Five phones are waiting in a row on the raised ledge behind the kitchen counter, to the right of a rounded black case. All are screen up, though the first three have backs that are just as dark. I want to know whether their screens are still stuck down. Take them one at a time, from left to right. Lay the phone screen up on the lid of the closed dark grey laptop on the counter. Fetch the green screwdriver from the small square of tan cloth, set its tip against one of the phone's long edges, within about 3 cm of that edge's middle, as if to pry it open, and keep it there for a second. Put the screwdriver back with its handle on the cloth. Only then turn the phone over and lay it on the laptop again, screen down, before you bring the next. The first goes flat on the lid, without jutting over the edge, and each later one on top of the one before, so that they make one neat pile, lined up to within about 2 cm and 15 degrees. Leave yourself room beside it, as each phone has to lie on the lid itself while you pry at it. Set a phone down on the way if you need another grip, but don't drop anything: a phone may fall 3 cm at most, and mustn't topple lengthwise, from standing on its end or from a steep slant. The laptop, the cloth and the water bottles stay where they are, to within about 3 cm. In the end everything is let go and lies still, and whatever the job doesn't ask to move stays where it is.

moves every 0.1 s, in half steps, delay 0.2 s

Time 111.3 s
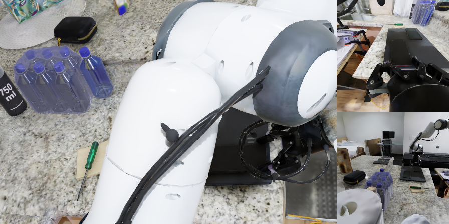C544 R503693391412547510512500599076e500572335

hold
hold
hold
hold
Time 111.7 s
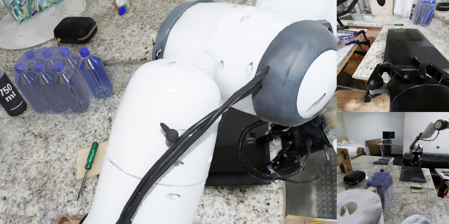C544 R503693392412547510511500599076e500572335

R523498495
R541498493
R552498490
R555498489
R539498490
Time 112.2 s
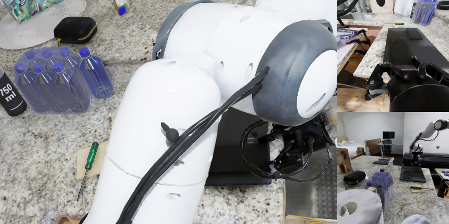C544 R506693391413548509510500599076e501572335

R523498493500502506490
R510498495
R503498497
R501498496501500504514
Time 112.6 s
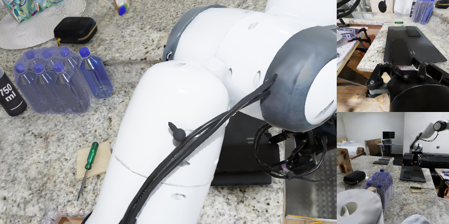C544 R511693391413548510511500599076e502574335

R501498496501502504512
R501498496501502504512
R503498497499502502506
hold
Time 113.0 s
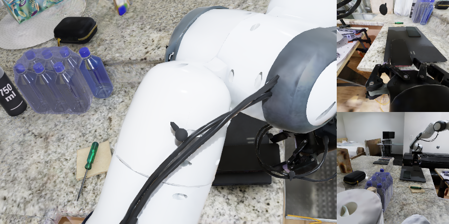C544 R511693391412547510511500599084e503574335

hold
hold
R497500503
hold
